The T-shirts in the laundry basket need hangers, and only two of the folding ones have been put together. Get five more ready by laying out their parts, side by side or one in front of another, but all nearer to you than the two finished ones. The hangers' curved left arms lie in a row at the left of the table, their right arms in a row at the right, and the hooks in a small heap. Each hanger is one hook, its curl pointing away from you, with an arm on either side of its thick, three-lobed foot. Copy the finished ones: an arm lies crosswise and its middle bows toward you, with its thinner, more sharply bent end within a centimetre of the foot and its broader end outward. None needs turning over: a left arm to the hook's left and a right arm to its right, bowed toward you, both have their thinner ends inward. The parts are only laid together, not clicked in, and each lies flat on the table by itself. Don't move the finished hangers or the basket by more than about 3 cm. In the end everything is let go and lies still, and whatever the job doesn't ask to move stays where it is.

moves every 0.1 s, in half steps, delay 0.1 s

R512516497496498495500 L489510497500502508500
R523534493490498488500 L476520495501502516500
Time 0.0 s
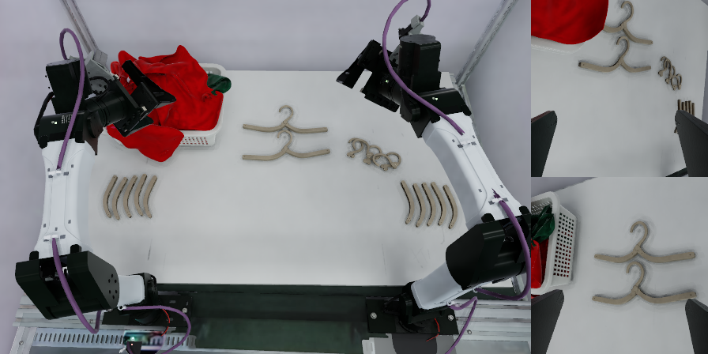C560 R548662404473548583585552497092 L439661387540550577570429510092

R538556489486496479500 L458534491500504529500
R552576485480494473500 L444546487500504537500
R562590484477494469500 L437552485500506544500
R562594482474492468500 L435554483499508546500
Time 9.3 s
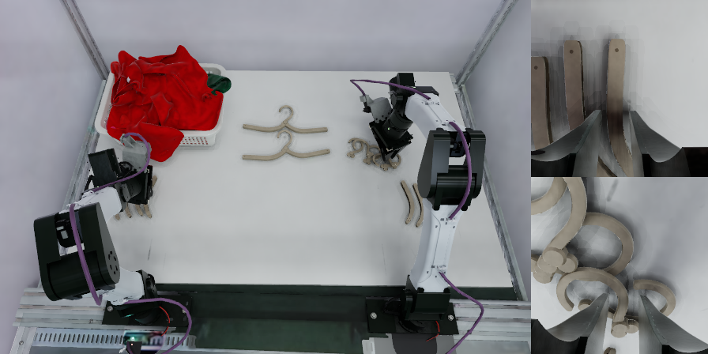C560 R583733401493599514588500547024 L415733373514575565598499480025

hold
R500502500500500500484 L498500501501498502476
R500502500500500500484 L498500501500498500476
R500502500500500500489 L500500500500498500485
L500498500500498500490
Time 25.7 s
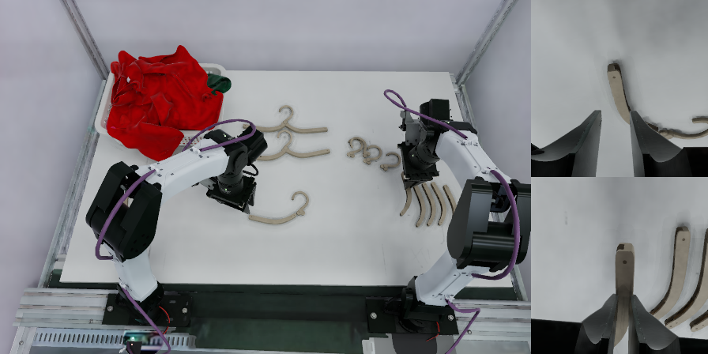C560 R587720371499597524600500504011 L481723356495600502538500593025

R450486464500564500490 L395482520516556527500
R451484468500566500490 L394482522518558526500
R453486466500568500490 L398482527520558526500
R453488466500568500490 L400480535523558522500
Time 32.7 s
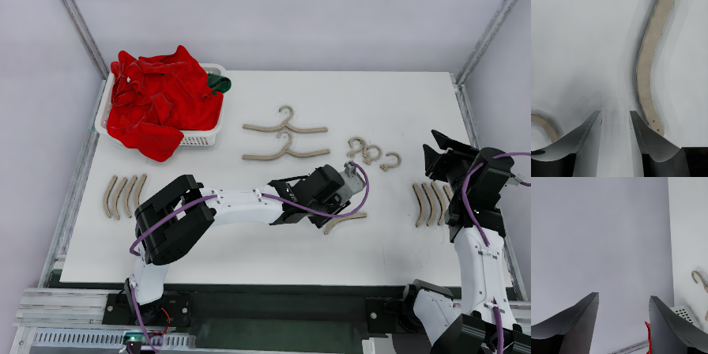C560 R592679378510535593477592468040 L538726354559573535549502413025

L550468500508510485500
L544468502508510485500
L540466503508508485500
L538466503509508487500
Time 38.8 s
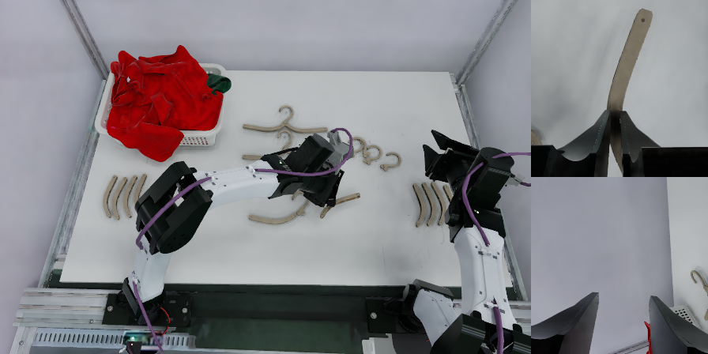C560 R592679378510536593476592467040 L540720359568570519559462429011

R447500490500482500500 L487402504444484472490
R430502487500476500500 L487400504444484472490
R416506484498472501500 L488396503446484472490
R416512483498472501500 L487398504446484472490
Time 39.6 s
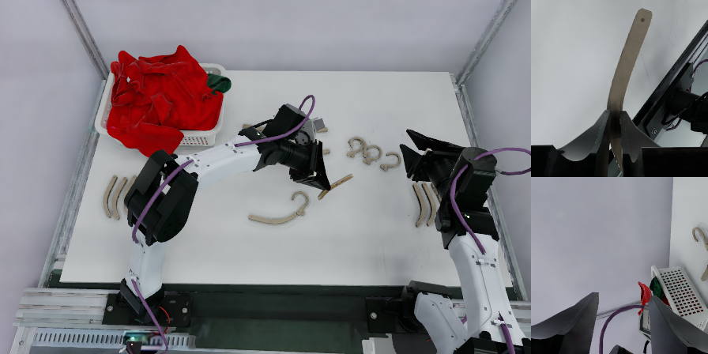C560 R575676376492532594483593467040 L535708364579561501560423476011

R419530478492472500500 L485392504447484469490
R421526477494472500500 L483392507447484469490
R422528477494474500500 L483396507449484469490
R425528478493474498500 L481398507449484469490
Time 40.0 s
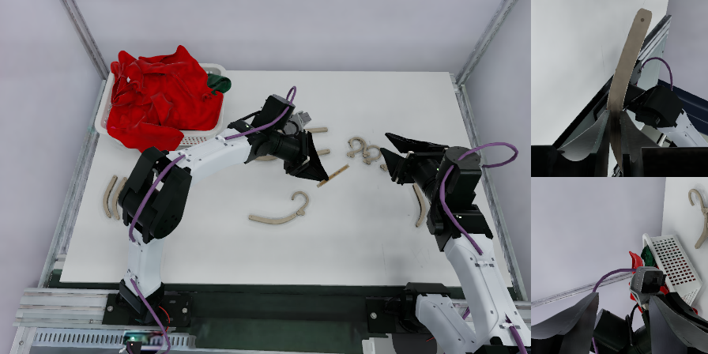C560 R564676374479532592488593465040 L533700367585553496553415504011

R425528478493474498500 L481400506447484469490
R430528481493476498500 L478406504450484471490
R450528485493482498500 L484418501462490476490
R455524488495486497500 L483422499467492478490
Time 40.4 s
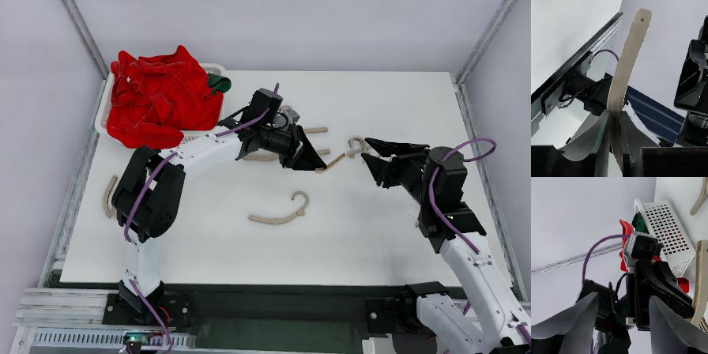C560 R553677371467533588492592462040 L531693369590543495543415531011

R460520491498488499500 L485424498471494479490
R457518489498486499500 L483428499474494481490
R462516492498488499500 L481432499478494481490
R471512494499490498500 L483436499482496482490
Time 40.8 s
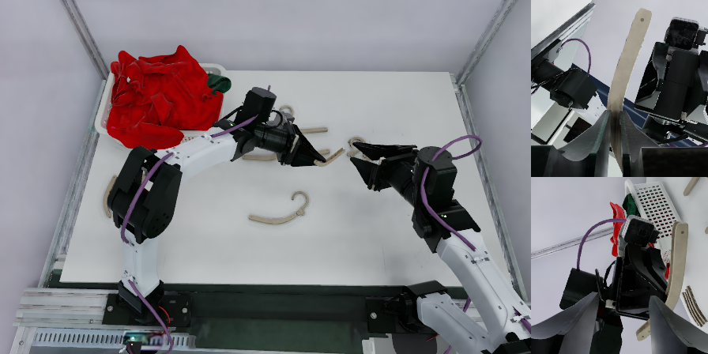C560 R547678370461535585495592460040 L530689371593537494535418546011

R472508496500492500500 L482440497485498484490
R474504495502492499500 L485442498487498485490
R474502495502492499500 L483442499488498487490
R474502497502492499500 L482444497488498487490
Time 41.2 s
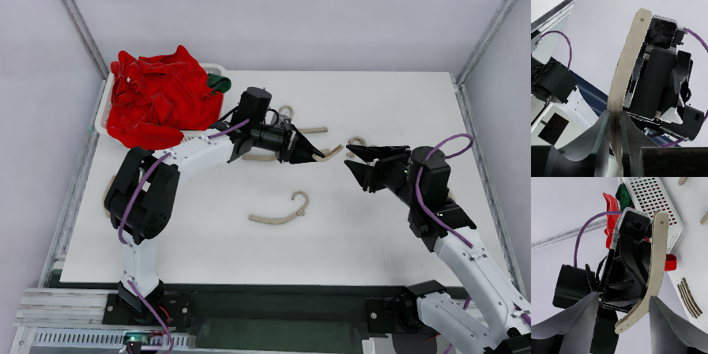C560 R544679369458536583497591459040 L529686372594533495530422554011

R479500498502494499500 L484446494492500488490
R485498500 L486452494497502488490
R490494501 L488456493500504492490
R492494500 L488460493502504491490
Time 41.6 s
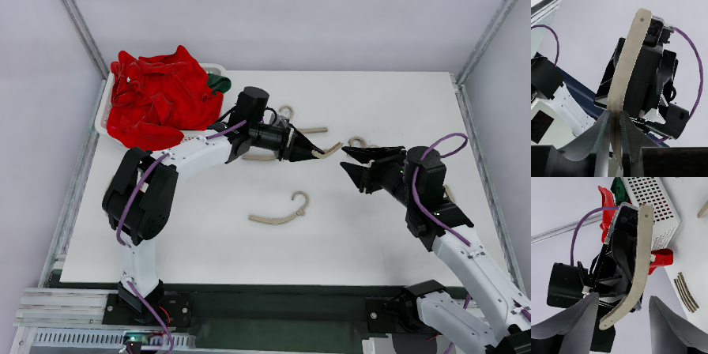C560 R542680368456537582499591458040 L529685372595531496527424559011

R492494500 L485462492502504493490
R492494500 L488464493502504493490
R494494500 L492474494503504495490
R496496501 L496490495
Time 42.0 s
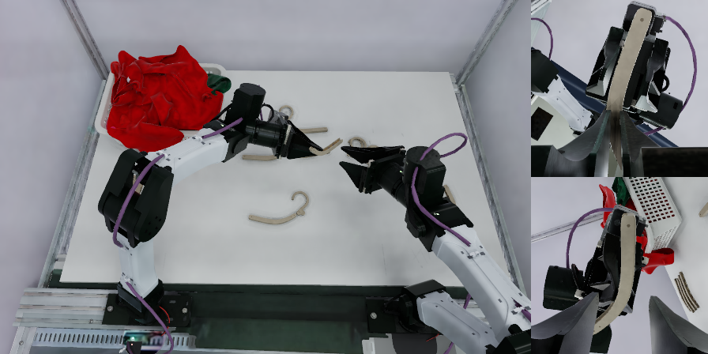C560 R541680368456537582499591459040 L527680372596528495525422558011

hold
L502508501
L501508504
L503508503
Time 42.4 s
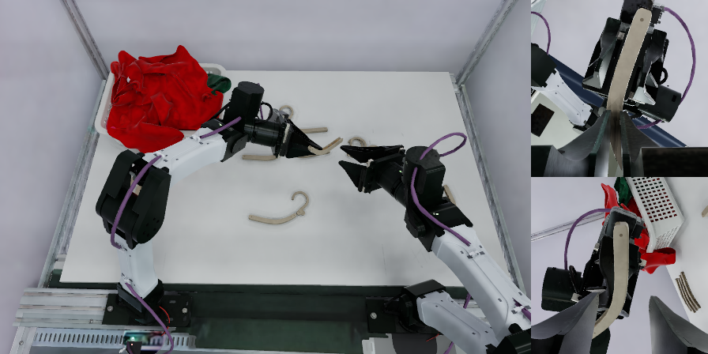C560 R541679368456536582499591459040 L527679371596526494525422557011

L501508504
L503508503
L503508503
L503508503
L501506504
L503506503
L503506503
L503504503
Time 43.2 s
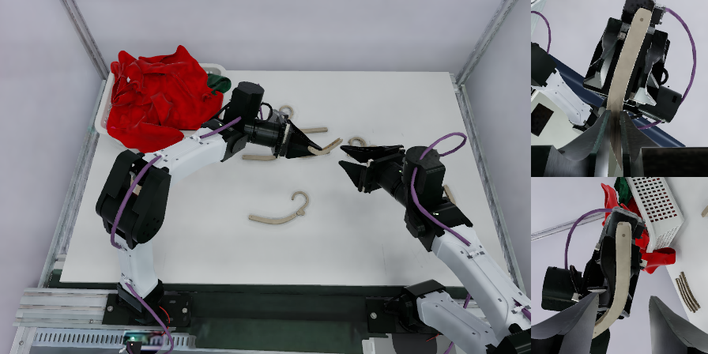C560 R541679368456536582499591460040 L527679371596527494526422558011

L501504504
hold
hold
hold
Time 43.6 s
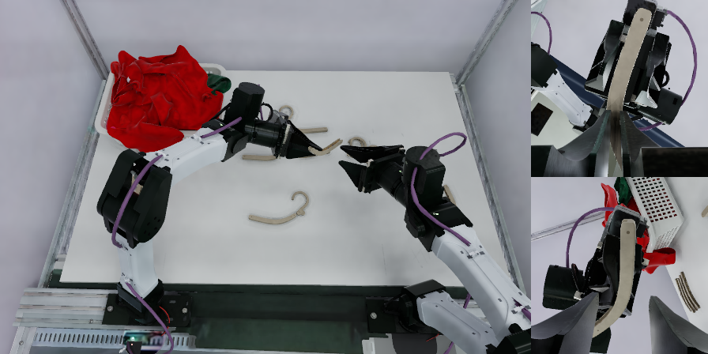C560 R541679368456536582499591460040 L527680371596527493526423558011

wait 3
R495506510502500499492
R489510520504500499492
R490508522504502499494
R492508523
R493502521
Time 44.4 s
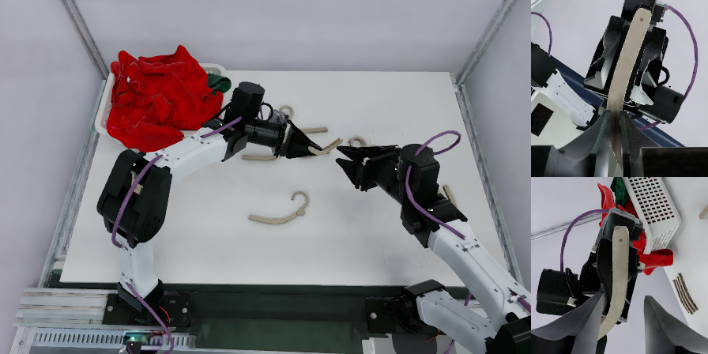C560 R539681370455536582500591459032 L527679371596527493526423558011

R494500523
R496500516
R496498516
R496494516
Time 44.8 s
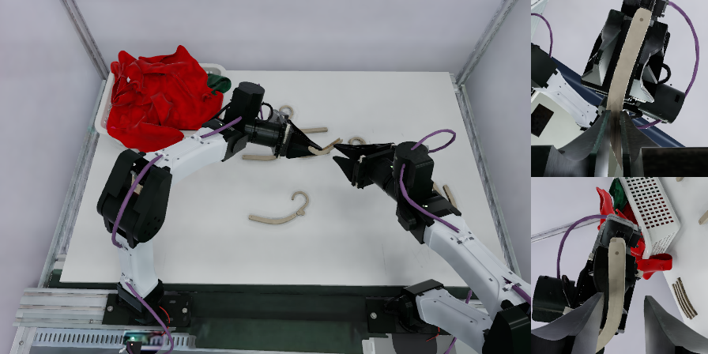C560 R538683373456536582500591459032 L527679371596527494526423558011

R494496516
R494498514
R496498514
R497496511
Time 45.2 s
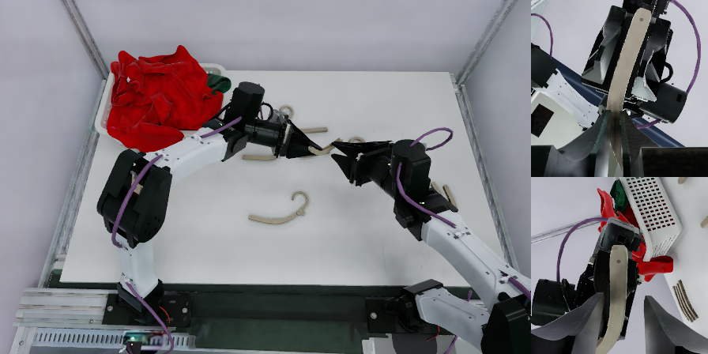C560 R537683375456536582500592460032 L527679371596527494526423558011

R498494509
R499494504
R501492504
R501494504
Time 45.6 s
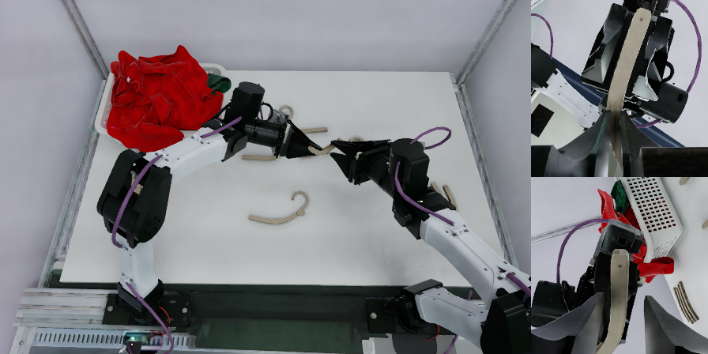C560 R537683375456536582500592460032 L527679371596527494526423558011

R501496504
R501496504
hold
hold
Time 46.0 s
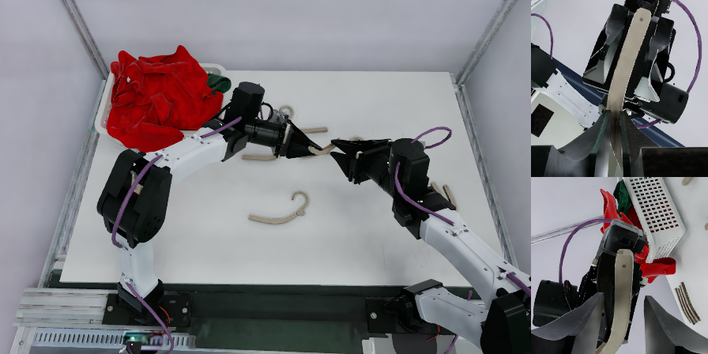C560 R537682376456535583500592461032 L527679371596527494526423558011

hold
hold
R502500499498500501468
R502500499500500500468
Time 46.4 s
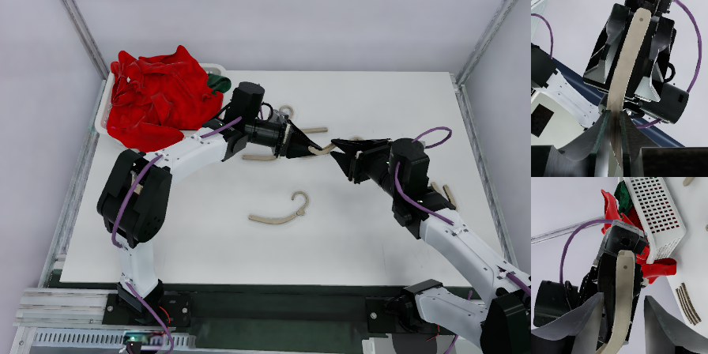C560 R537682376456535583500592461032 L527679371596527494526423558011

R502500499500500500480
R499502498500500500490
R499502498500500500490
R499500498500500500490
R502502499 L500500500500500500522
L500500500500500500522
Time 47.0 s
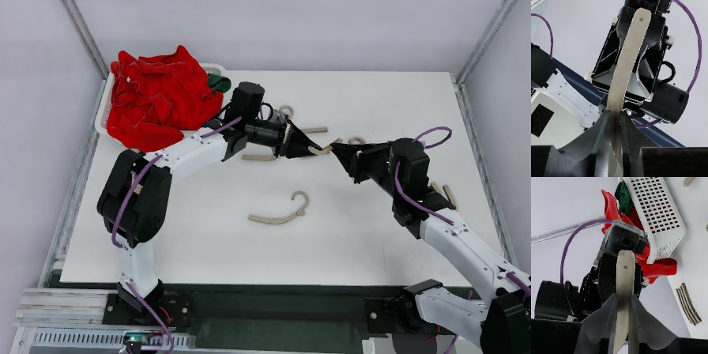C560 R537682376456535583500592461011 L527679371596527494526422558011

L500500500500500500520
hold
hold
hold
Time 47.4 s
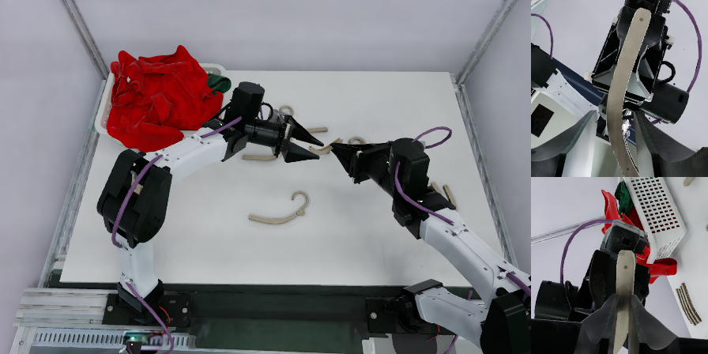C560 R537682376456535583500592461011 L527679371596527494526422558032

hold
L481500507
L463500515
L440500523
L424498524
R502510493493500496490 L420498496504506507493
R503518489487502489490 L424496468513510515493
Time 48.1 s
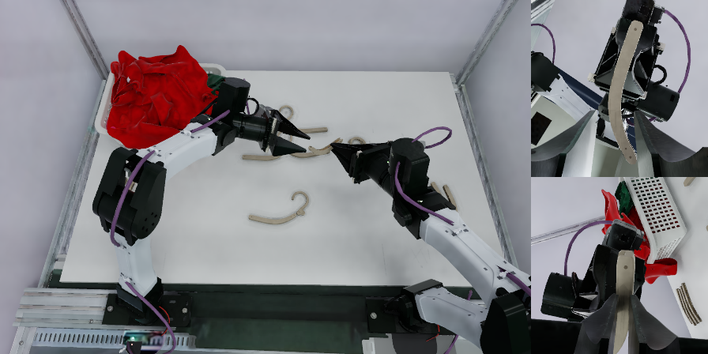C560 R537682376456534583500592462011 L518681378596529498524423558031

R505528482479506483490 L428494444519512522494
R510534476472508477490 L426482432525514522500
R511536472469510473490 L421484435528510523500
R514542469466510470490 L416498441527508528500
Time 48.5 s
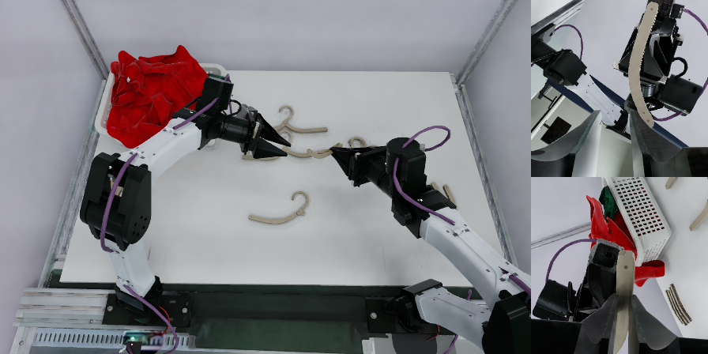C560 R537685374460543581503589454011 L508682374593538498533421552025

R518550468464510469490 L417514443525506530500
R519554465461512467490 L417524443522506533500
R522558467461512467490 L417530443520506534500
R521562465459512466490 L415532443518506534500
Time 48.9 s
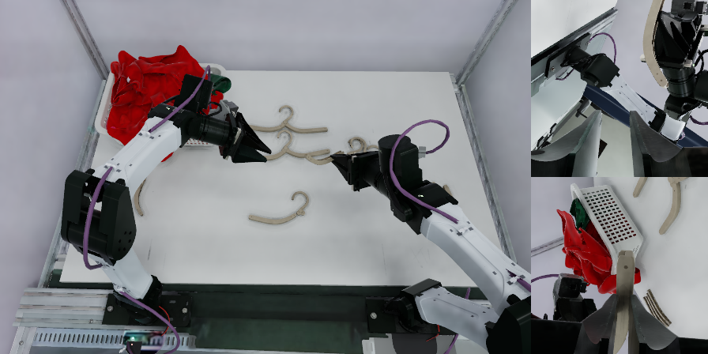C560 R538688371468557576511582444011 L496681369587549504544419539025

R523566464457514467490 L416534445518506534500
R524562462457514467490 L416534445518506532500
R526560461460514468490 L417534449520506532500
R528558459459514466490 L415534452520506532500
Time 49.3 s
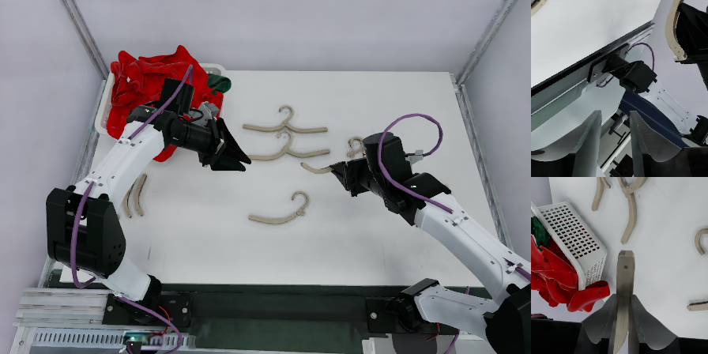C560 R538693368478570568517572433011 L486684365580559509554421530025

R528558459459514466490 L417536457520508534500
R528554459459514466490 L418536459518508534500
R532554458459514466490 L419540463518508534500
R533552455461514465490 L419542465518506532500
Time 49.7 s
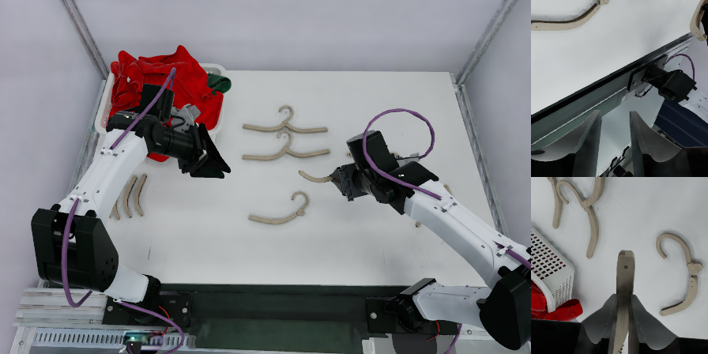C560 R539700364491583556522556420011 L472687362570569517567428519025

R534552453460514464490 L418542469518506532500
R534550451460514464490 L419542473520506532500
R534548451460514462490 L419542480520506532500
R536546450460514462490 L420546481520506532500
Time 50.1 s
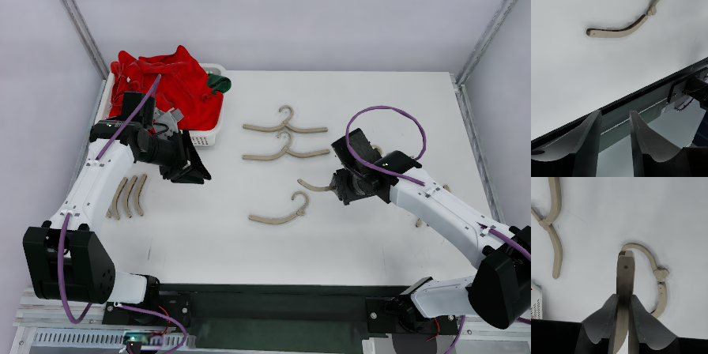C560 R540706360503590543524541412011 L461692360560576525577437510025

R538544450460514462490 L422546489520508532500
R541542447460512462490 L423546493521508531500
R543540446460512462490 L424546503523508531500
R540538445459512460490 L423546508526508532500
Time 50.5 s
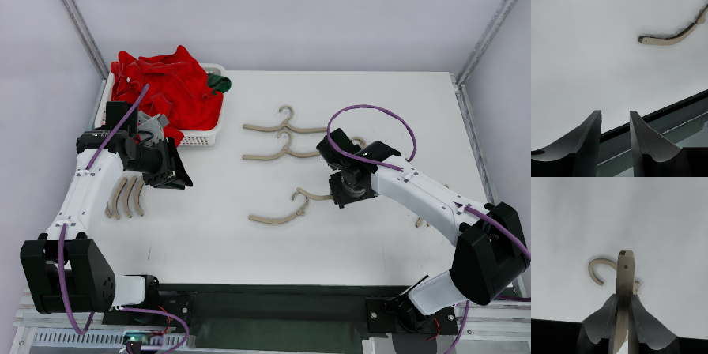C560 R541712357515595528523524406011 L449697360549581532585447504025

R539534447462510463490 L423546516526508532500
R539528447463510465490 L423546520528508532500
R541516453471506471490 L424546524528506532500
R536506460478504475490 L422548527528506532500
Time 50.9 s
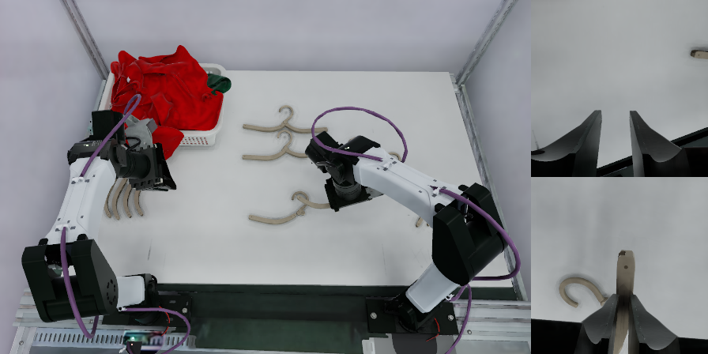C560 R541717354526596515521510403011 L437704362538584540591460498025

R532498466484502480490 L423546530530508533500
R530498468486500481490 L423544537530508533500
R529498471487500483490 L422544539530508533500
R529500471487500483490 L425542542530506533500
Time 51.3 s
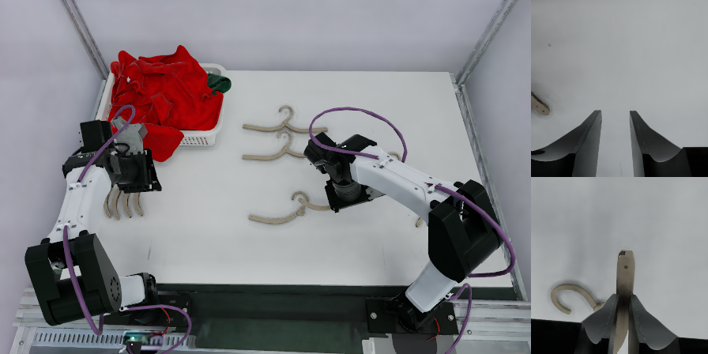C560 R542717353528595512519507402011 L426711366527583549596473492025

R528498473487500483490 L445534533524506524500
R522498477490500486490 L453534530519504522500
R517498480491500490490 L458532527516504518500
R515498485494500493490 L459534524516504518500
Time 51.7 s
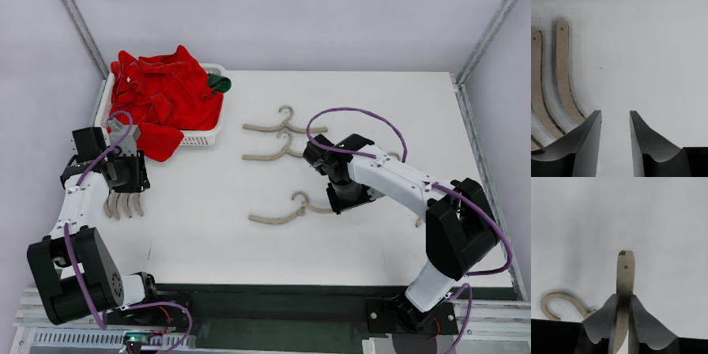C560 R544717352532594509520503402011 L418715370519580557598485488025

R508500491 L464534519513502515500
R503500497 L471528515512502513500
L475522515510502512500
L479520512509502510500
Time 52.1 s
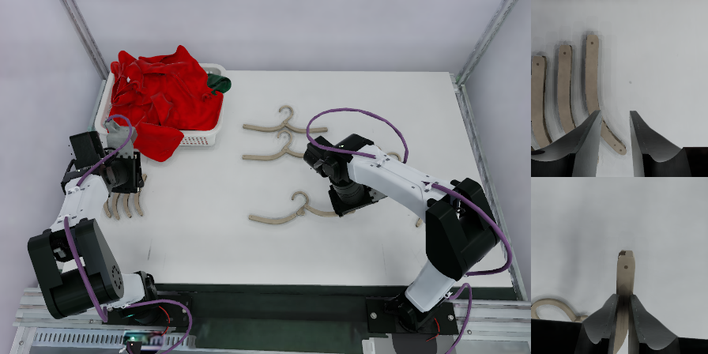C560 R546717350535593506520499402011 L412719373514577562599493486025

L482522509507502509500
L483524505504500507500
L485524504504500505500
L488520501
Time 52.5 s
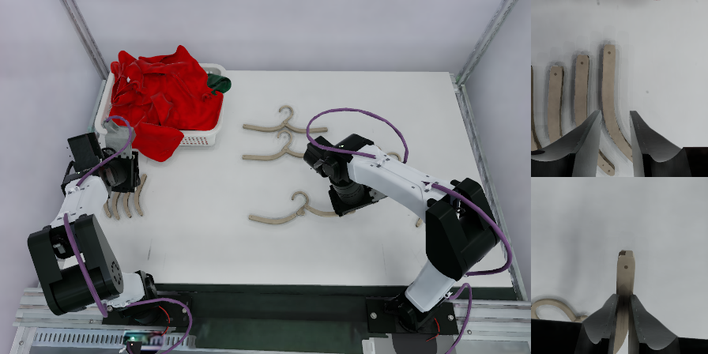C560 R546717350536593506520499402011 L409720375511575565599498485025

L491518498
L497516497
L501516496
L502516493
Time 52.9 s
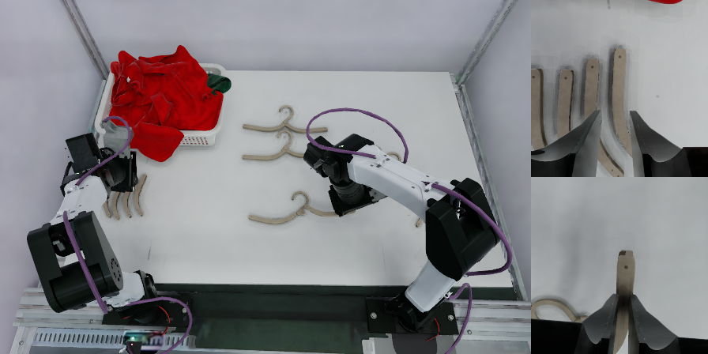C560 R546717350536593506520499402011 L408720376510574566599500486025

L504516493
L504514493
L503510497
L500504500
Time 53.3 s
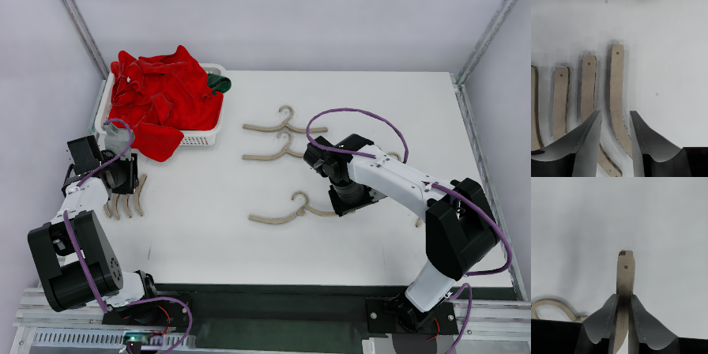C560 R546717350536593506520499402011 L408722375510575566599499485025

hold
hold
hold
hold
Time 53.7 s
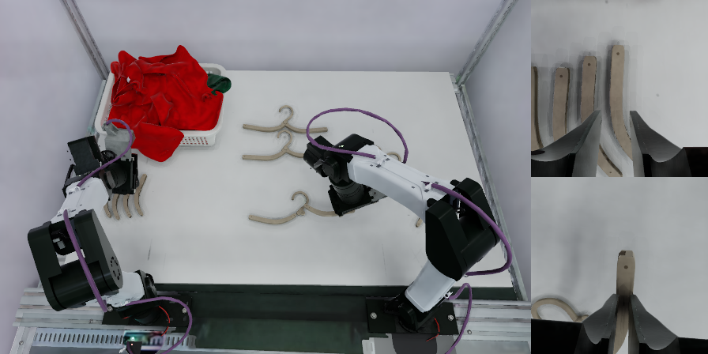C560 R546717350535593507520500402011 L408722375510575566599500485025

R518520499
R533538499500496500490
R532538497
R527542499
R508534506503496503490
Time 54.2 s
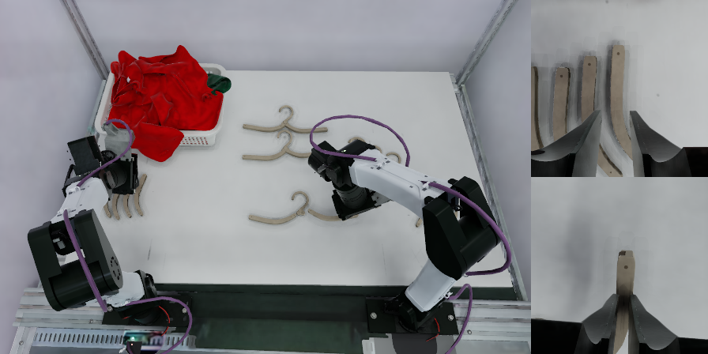C560 R549723349536593505519498402011 L408722375510575566599500486025

R506536505503496503490
R507534502
R506532500
R508524498
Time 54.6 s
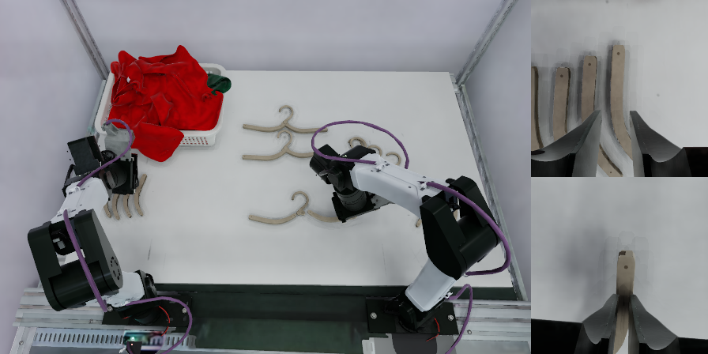C560 R549727350534594507520500402011 L408722375510575566599500486025

R507516496
R509510495
R510508493
R510508493
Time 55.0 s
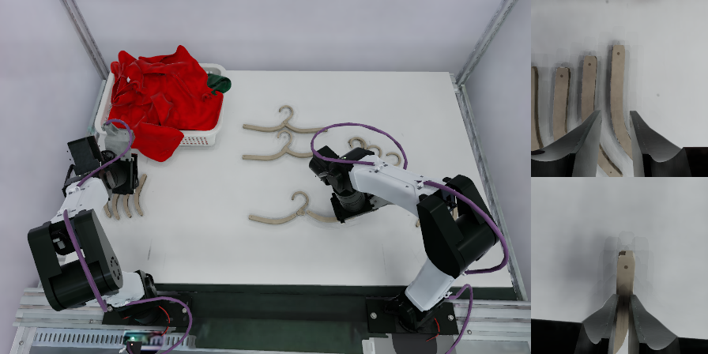C560 R548728351534594508520501402011 L408722375510575566599500486025

R512508490
R510514493
R507516496
R502514499
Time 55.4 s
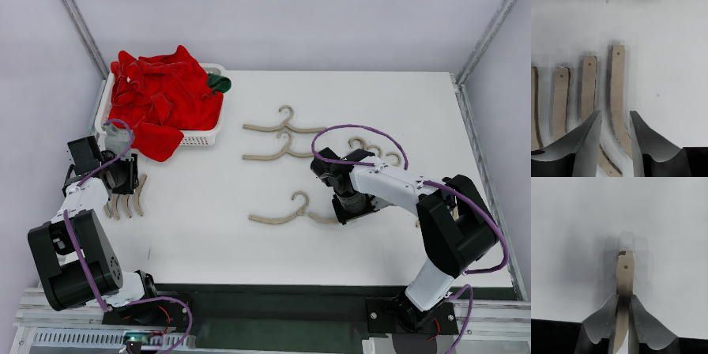C560 R549730350534594507521499402011 L408722375510575566599500486025

R501514502
R501514502
R495510504
R489506505
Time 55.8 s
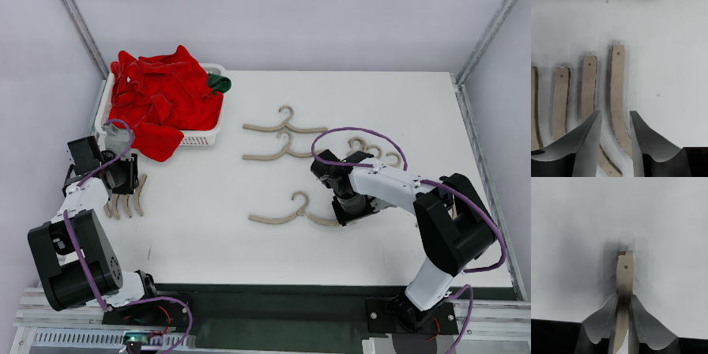C560 R550732350534594507521499402011 L408722375510575566599500486025

R488502508
R488498508
R488496508
R488496508
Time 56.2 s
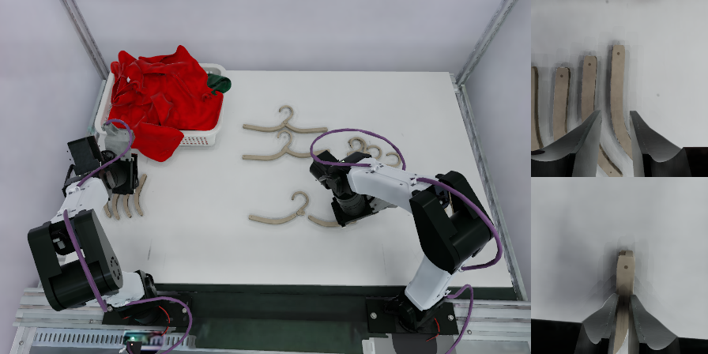C560 R550733350535593506521498402011 L408722375510575566599500486025

R488496508
R490496509
R490496507
R491496505
R494496502
R496496501
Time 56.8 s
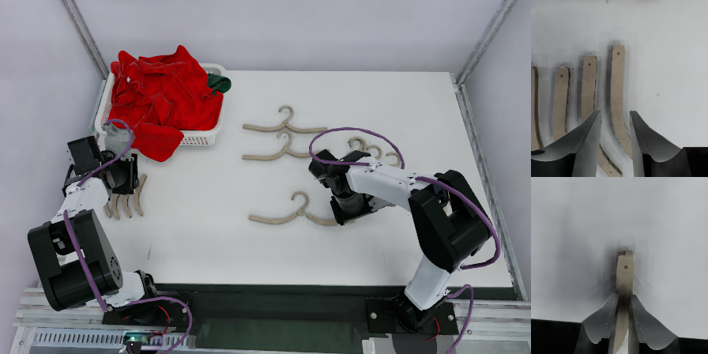C560 R549733350535594506521498402011 L408722375510575566599500486025

hold
hold
hold
hold
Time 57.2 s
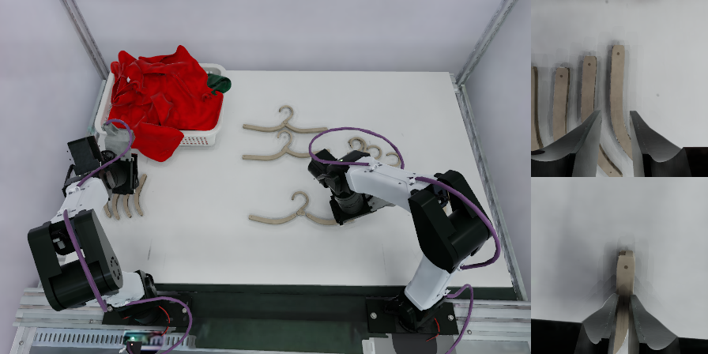C560 R548733351535594506521499402011 L408722375510575566599499486025

hold
R500498500500500500524
R500498500500500500524
R500498500500500500522
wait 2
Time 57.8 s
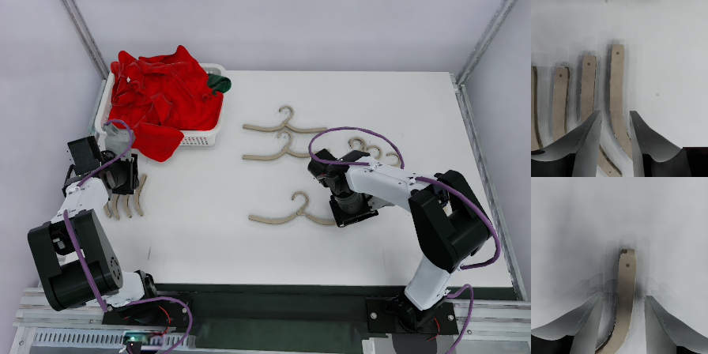C560 R548732351535594507521499402033 L408723375510575566599499486025

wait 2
R501464498
R500428500
R508412506
R519410509
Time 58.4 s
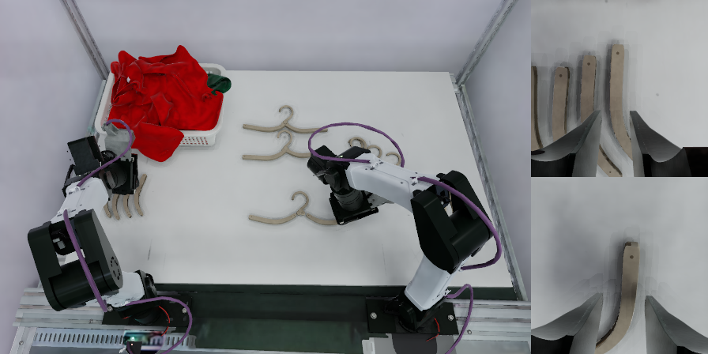C560 R547728352534594507521500402034 L408723375510575566599499485025

R544446516496500501490
R564476525492498500490
R576496541492498502493
R570500548493494506500
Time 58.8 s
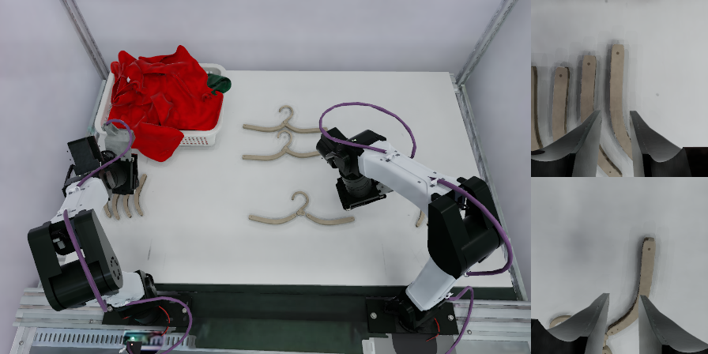C560 R552719356533594508518501402024 L408723375510575566599499485025

R560500556496490507500
R553502562499488511500
R552508564497488511500
R554512564497488511500
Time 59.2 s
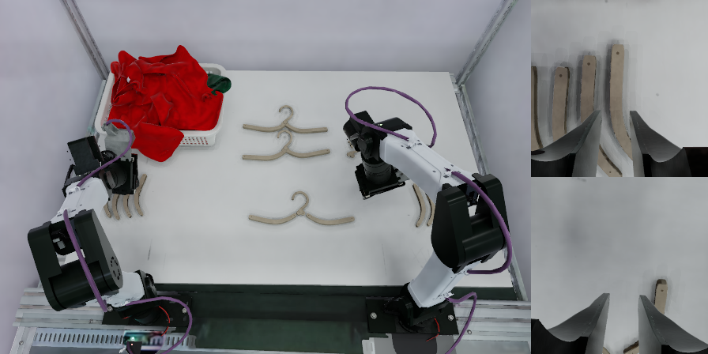C560 R561718363531595506518500402024 L408723375510575566599499485025

R554512566497490511500
R554512566497490511500
R555510567499490511500
R554510566499490511500
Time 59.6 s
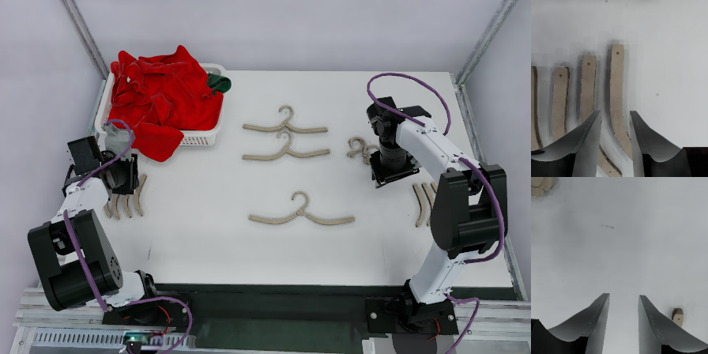C560 R572718372527596504518499402024 L408723375510575566599499485025

R556512565499490511500
R556514565499490511500
R555518561499490511500
R548522551499490511500
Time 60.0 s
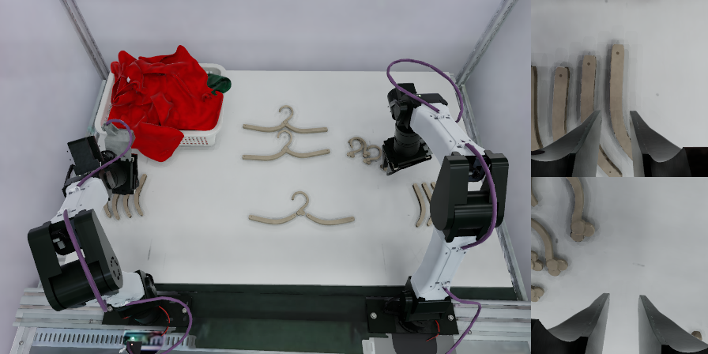C560 R580719382523597503519499402024 L408723375510575566599499485025

R539522541498490509500
R525516528500492508500
R522514527500492506500
R522512525500494506500
